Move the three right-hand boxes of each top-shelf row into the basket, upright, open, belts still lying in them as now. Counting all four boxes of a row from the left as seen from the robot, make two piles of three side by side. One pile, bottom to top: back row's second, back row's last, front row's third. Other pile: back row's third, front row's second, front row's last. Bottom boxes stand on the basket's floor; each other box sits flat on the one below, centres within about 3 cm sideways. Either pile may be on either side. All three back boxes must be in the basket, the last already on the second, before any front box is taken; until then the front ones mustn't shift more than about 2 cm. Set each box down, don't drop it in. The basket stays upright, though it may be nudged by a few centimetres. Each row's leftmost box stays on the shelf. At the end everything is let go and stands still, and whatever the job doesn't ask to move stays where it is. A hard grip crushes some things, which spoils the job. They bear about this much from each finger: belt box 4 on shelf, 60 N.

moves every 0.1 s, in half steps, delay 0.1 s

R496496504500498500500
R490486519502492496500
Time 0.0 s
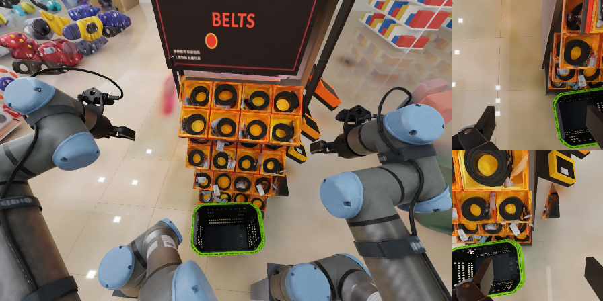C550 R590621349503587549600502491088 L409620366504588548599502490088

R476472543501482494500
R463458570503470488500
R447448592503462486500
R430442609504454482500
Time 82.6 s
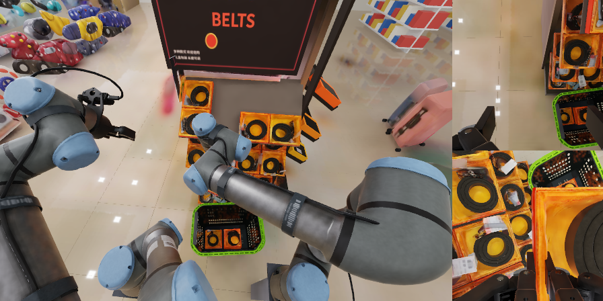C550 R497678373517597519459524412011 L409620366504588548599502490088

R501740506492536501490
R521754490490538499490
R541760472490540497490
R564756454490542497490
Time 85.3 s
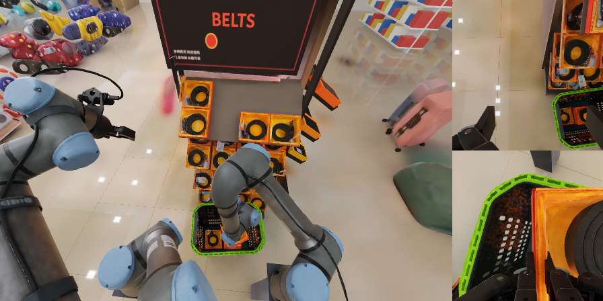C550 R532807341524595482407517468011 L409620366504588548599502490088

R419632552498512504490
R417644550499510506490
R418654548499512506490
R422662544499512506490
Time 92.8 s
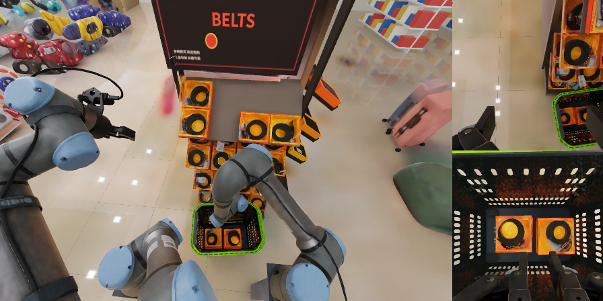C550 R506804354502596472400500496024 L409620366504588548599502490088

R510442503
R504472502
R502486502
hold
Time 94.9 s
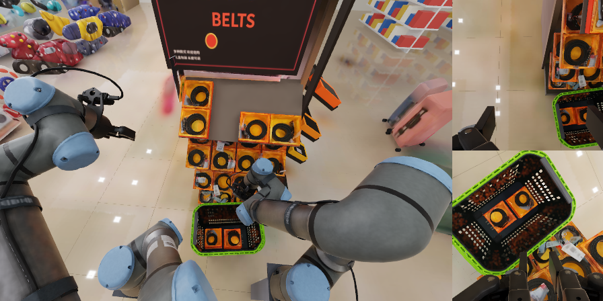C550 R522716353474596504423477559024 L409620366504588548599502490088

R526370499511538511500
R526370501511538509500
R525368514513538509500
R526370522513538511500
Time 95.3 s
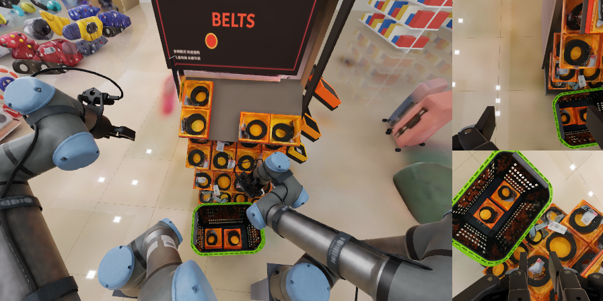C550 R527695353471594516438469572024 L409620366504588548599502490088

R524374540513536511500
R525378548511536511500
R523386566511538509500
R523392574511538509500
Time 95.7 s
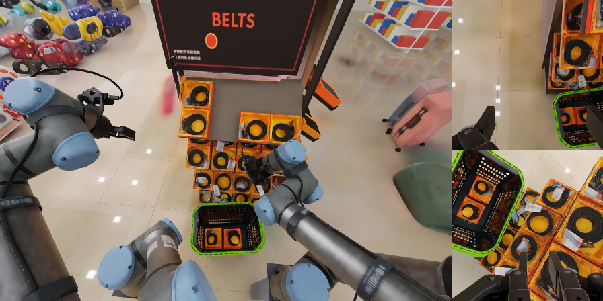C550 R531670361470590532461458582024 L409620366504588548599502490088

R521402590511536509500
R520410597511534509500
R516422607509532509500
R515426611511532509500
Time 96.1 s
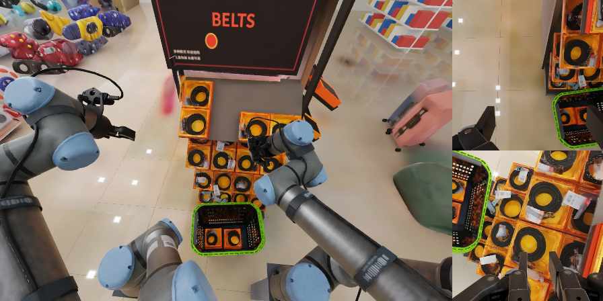C550 R535655376473586543480452585024 L409620366504588548599502490088

R515430615509532509500
R515430613509532509500
R515430615509530509500
R513432615509528507500
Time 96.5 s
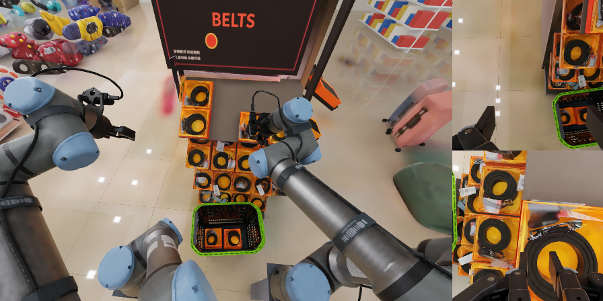C550 R537640399479582553502446584024 L409620366504588548599502490088

R512442599506516503500
R510452581502508502500
R507468554
R504478540
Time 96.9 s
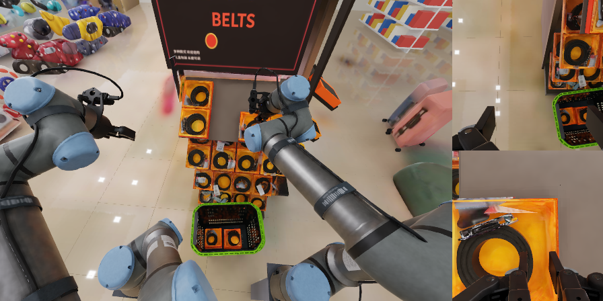C550 R539631414482580557510444582024 L409620366504588548599502490088

R502492518
R501498508
hold
hold
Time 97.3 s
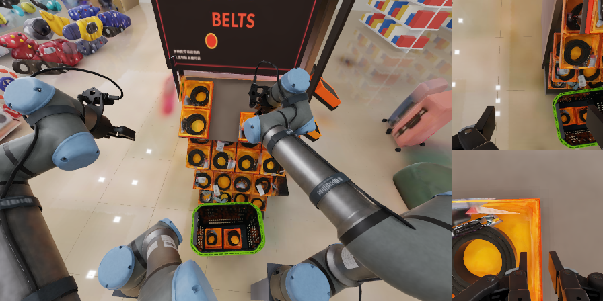C550 R540629418481580557510444582024 L409620366504588548599502490088

R503510506
R503518514
R506522518500498500500
R504520516
R503516514
R503516512
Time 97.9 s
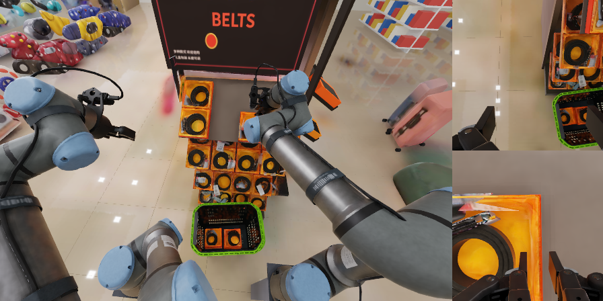C550 R540633420481580557509444582024 L409620366504588548599502490088

R503514510
R501514510
R501512508
R501510506
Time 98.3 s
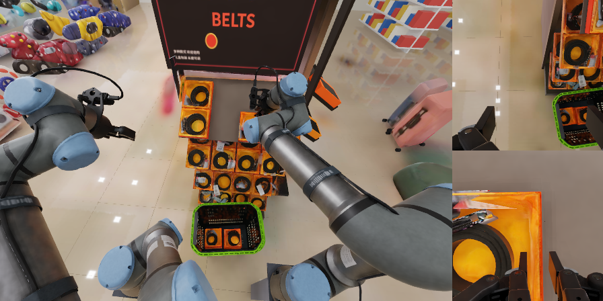C550 R541635422481580557509444582024 L409620366504588548599502490088

R503510506
R501510506
R501510506
R500508504
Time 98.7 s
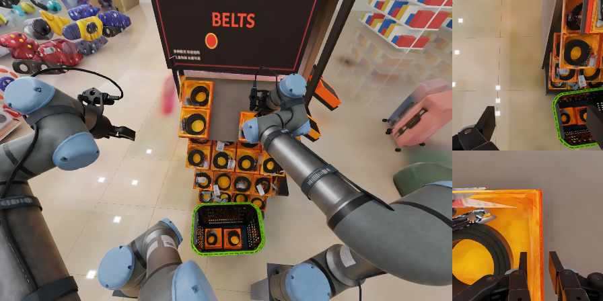C550 R541636423481580557509444582024 L409620366504588548599502490088

R501508506
R500506504
R500506504
R500504504
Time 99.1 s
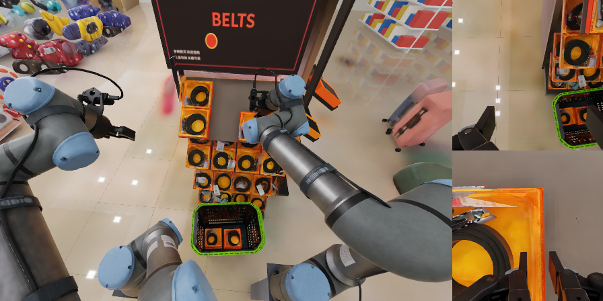C550 R541637424481580557509444582024 L409620366504588548599502490088

R500506504
R500506504
R500506502
R502506504
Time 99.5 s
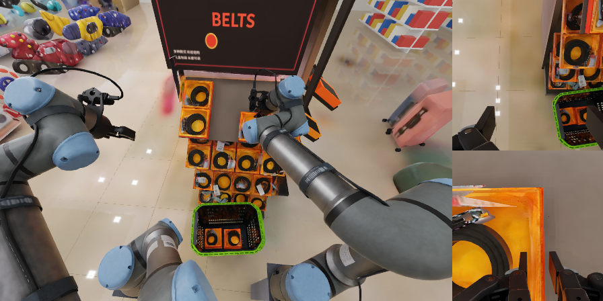C550 R541638425481580557509444582024 L409620366504588548599502490088

R500506502
R500504504
R500504504
R500506504
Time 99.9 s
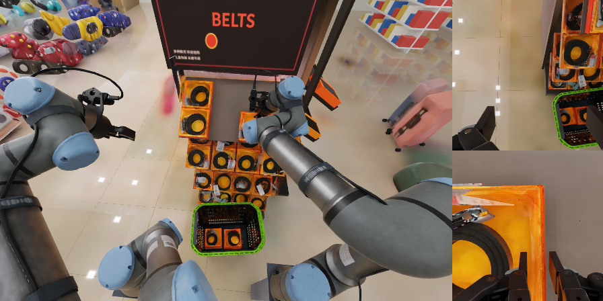C550 R541639425481580557509444582024 L409620366504588548599502490088

R500504504
R500504502
hold
hold
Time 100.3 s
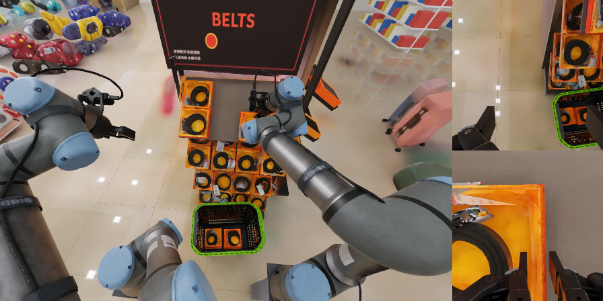C550 R541640425481580557509444582024 L409620366504588548599502490088

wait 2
R500500502500500498477
R500498504500500498477
R500492500500500498478
R497488494500500500490
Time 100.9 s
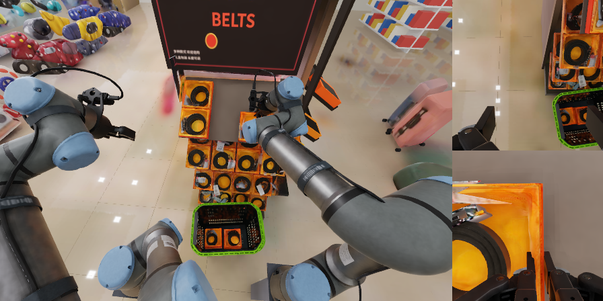C550 R541640426482580557509444582011 L409620366504588548599502490088

R496474482500500500490
R496462476500500500490
R495446466
R494436462
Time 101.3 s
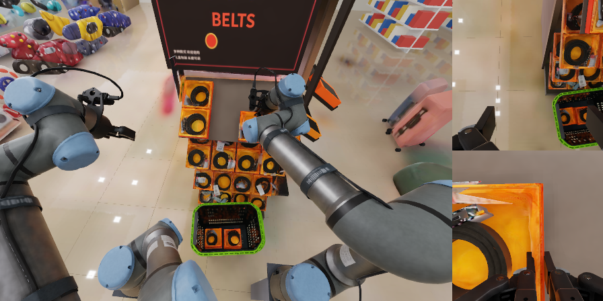C550 R541636423482581556508444583011 L409620366504588548599502490088

R492434459
R492440463
R496464478
R499482490
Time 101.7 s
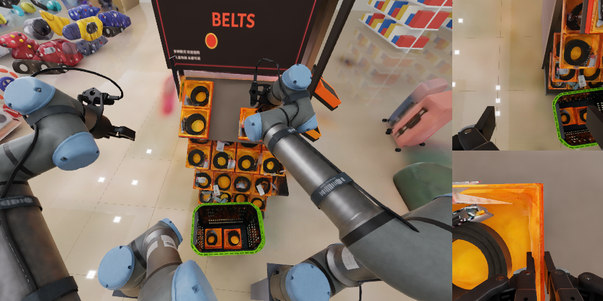C550 R540625416482581556508444582011 L409620366504588548599502490088

R500496500
R500496500
R500496500
R500496500
R500496500
R500496500
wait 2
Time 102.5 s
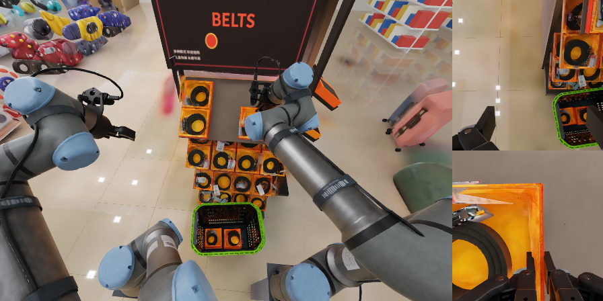C550 R540624416482580557509444582011 L409620366504588548599502490088

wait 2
R460528442488486501490
R387592308464458500490
R396588319466460497490
R396612255455450494490
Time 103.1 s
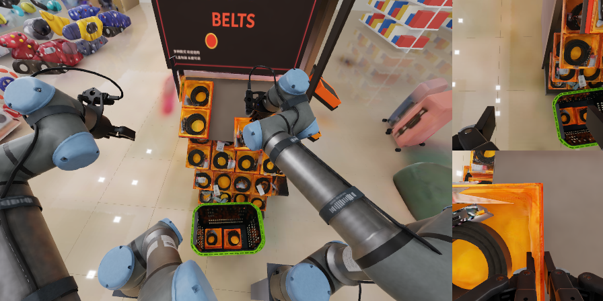C550 R529633398475586544497454589011 L409620366504588548599502490088

R436590295461462494490
R447578324468468497490
R489520453490492499490
hold
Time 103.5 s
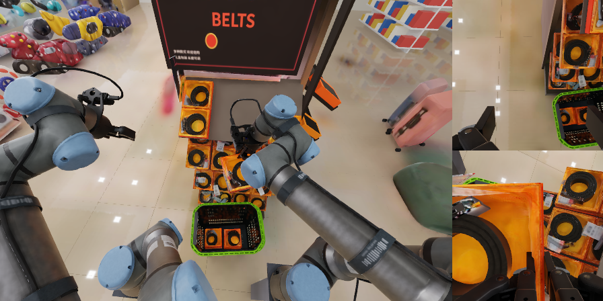C550 R517647366470593519476473593011 L409620366504588548599502490088

hold
R500504500
hold
hold
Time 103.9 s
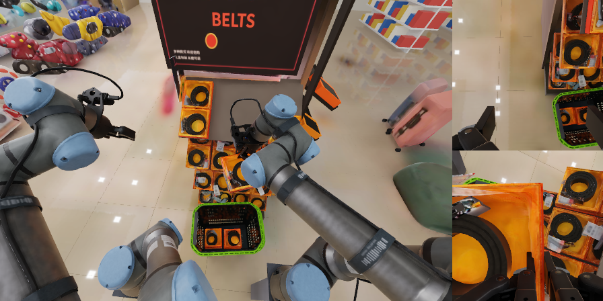C550 R517647366470594519476474593011 L409620366504588548599502490088

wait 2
R494510503500498500490
R481532510500492496490
R458570520497482494490
R436610528495472490490
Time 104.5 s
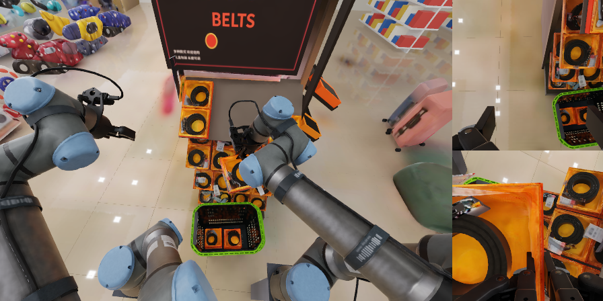C550 R514652367471594517471475592011 L409620366504588548599502490088

R422648528493464489490
R414680523492456485490
R410710509490450483490
R415734492488444483490
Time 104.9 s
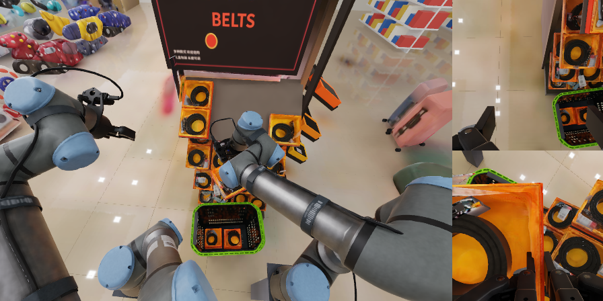C550 R500683372477597506446482583011 L409620366504588548599502490088

R425752473486442485490
R441762454486440485490
R459764434485440485490
R480756416485442487490
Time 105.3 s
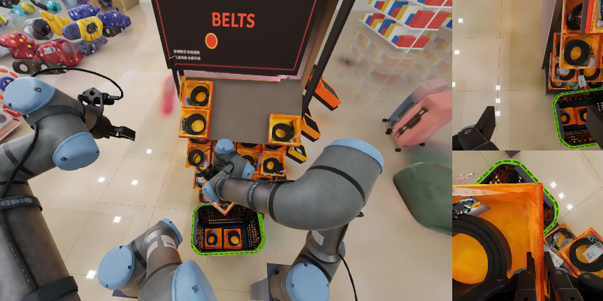C550 R489723366486599492422494562011 L409620366504588548599502490088

R501742403483444490490
R518720398483448490490
R532694398485452491490
R541662406487458493490
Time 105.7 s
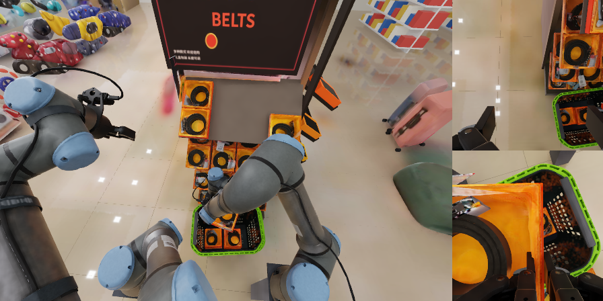C550 R490770347499597477404506528011 L409620366504588548599502490088

R542630417487466495490
R536594436489474495490
R522556460494484499490
R510524481498492500490
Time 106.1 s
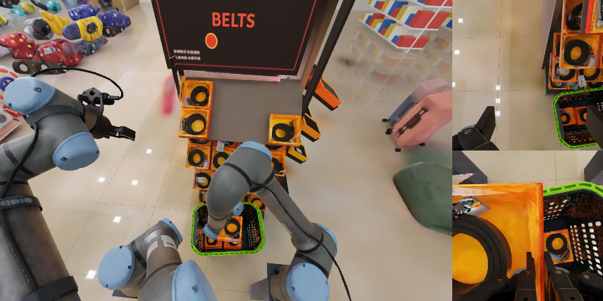C550 R496790335506596472401509510011 L409620366504588548599502490088

R502506496
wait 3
R498508502
R489528513
R477558530
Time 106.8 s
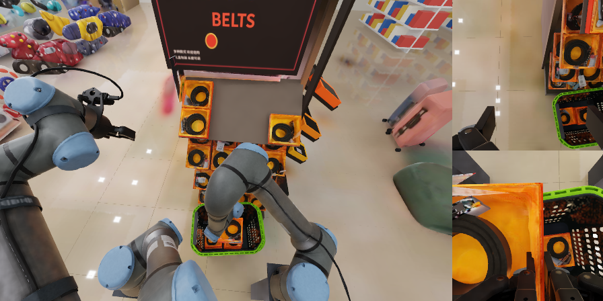C550 R496792335506596471401509509011 L409620366504588548599502490088

R466590546500496502490
R465622556
R468650559500494504490
R472674561500494504490
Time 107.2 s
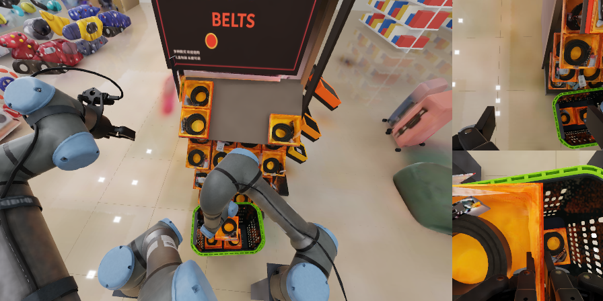C550 R490808342506596471401508507011 L409620366504588548599502490088

R483694556501494506490
R497708551500494504490
R514716539500494504490
R527716526500492504490
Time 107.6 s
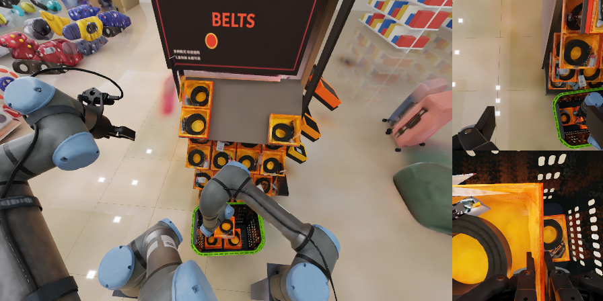C550 R488848353504596472400504502011 L409620366504588548599502490088

R543710510500494504490
R552696497500494504490
R559674486500494504490
R558650480502494504490
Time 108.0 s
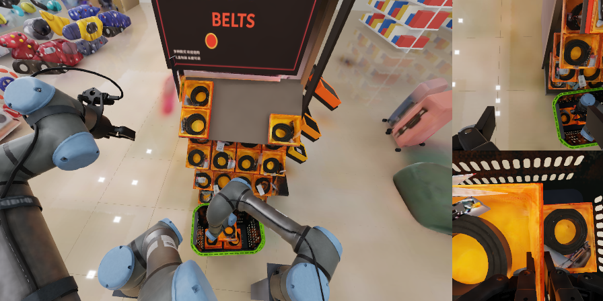C550 R496885354502596472400502498011 L409620366504588548599502490088

R554622479
R542590482
R527556487
R514524495
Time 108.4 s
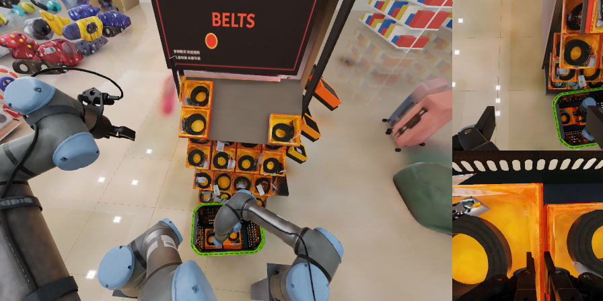C550 R503902351501596473400501497011 L409620366504588548599502490088

R506506497
hold
hold
hold
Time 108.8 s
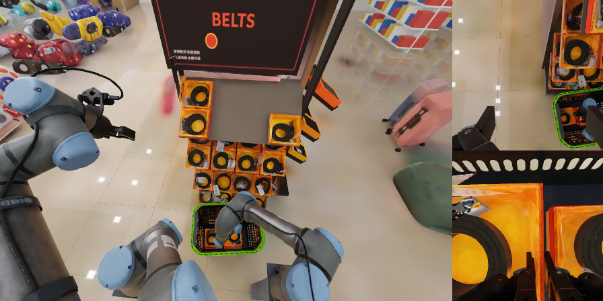C550 R505904350502596473400501497011 L409620366504588548599502490088

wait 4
R498502502
R498504502
R500506500
R504508496
R504508496
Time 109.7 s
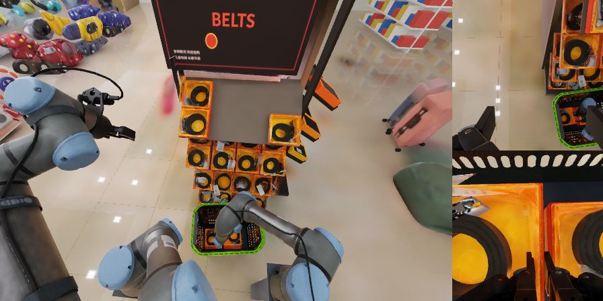C550 R504904350501596473400500497011 L409620366504588548599502490088

R504508498
R506508495
R504508496
R504508496
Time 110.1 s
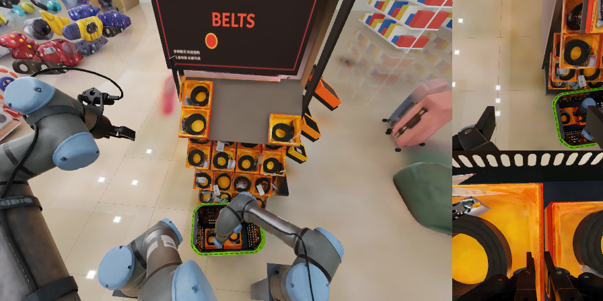C550 R504905351501596473400500497011 L409620366504588548599502490088

R504508496
R504510496
R504510496
R504508496
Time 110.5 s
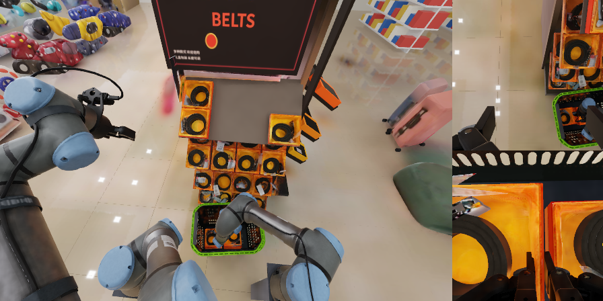C550 R504906351501596473400500497011 L409620366504588548599502490088

R504508496
R504508496
R504508496
R506506495
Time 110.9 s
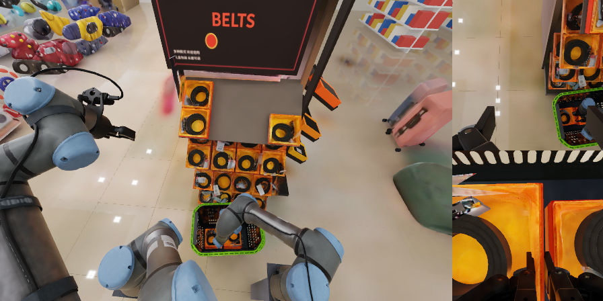C550 R504907351501596473400500497011 L409620366504588548599502490088

R505504493
R503504494
R504504496
R502502498
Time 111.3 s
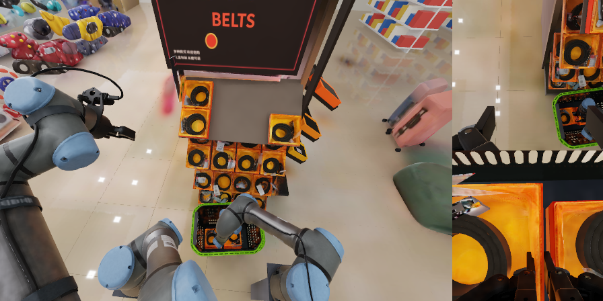C550 R504907350501596473400501497011 L409620366504588548599502490088

R504502498
R504502496
hold
hold
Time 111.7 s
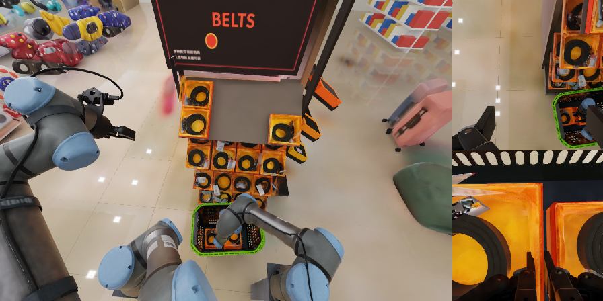C550 R505908350502596473400501497011 L409620366504588548599502490088

R500498500500498500514
R500498500500498500514
R500496500500498500514
R496496502500500502505
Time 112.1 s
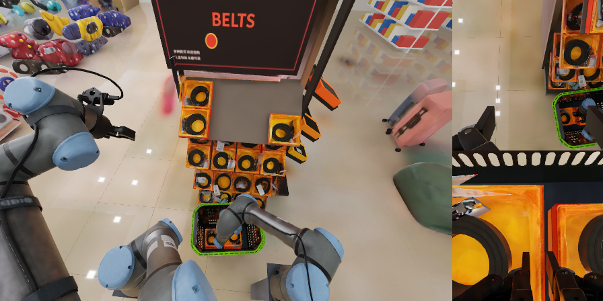C550 R505908350502596473400501496024 L409620366504588548599502490088

R496494502
R496492502
R500484502
R498476502
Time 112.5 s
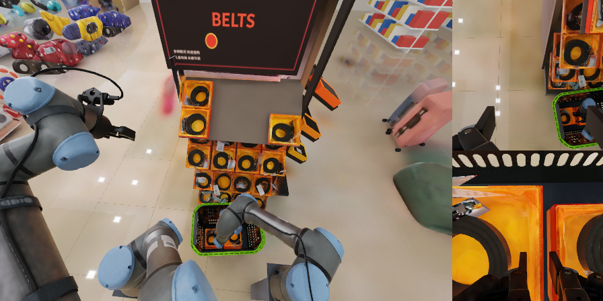C550 R505907350501596473400500496024 L409620366504588548599502490088

R498456502
R496440502
R496408502
R496388504
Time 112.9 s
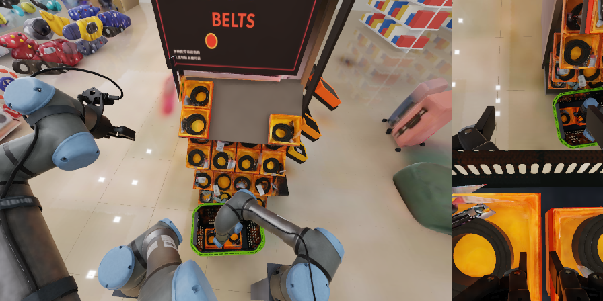C550 R505897350501596473400500496024 L409620366504588548599502490088

R498372502
R498372504
R504372504
R507374505
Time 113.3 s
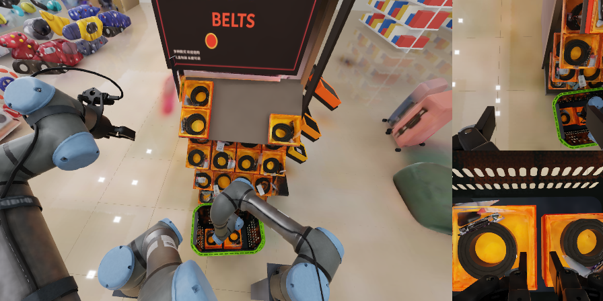C550 R505877350501596473400500496024 L409620366504588548599502490088

R513374505
R515374507
R521374506
R523376508
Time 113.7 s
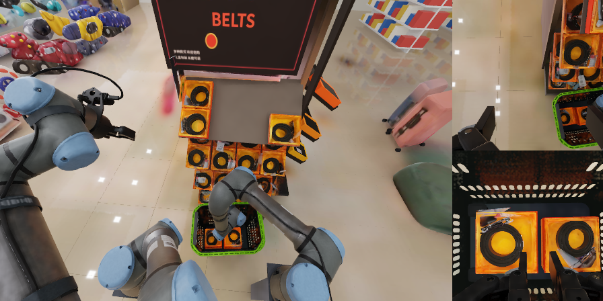C550 R507854350501596473400500496024 L409620366504588548599502490088

R529378507
R531378509
R533378509
R535378509
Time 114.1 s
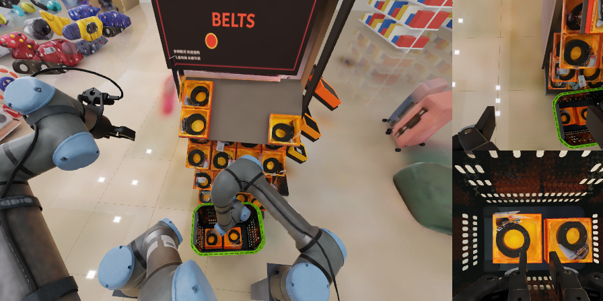C550 R513829351501596473400500496024 L409620366504588548599502490088

R537378508
R537380506
R533390507
R529404505
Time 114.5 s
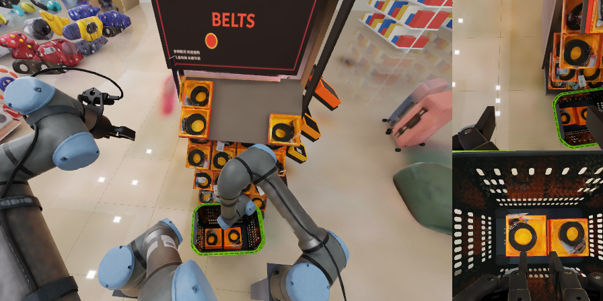C550 R520808353501596473400500496024 L409620366504588548599502490088

R523428506
R517444504
R508472503
R504486502
